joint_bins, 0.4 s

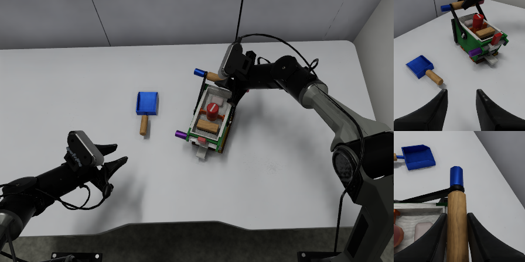R joints 15 117 -85 51 34 -94, 470 -62 138, 38 64 -67, 91 -38 17, 21. L joints 11 71 -20 91 -44 -49, 256 193 150, 55 -64 -53, -76 -65 0, 34. Camera 9 2 853, 40 0 -92, -1 -100 -1

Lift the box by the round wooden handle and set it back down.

126 133 126 133 127 122 0 128 128 128 128 128 128 87
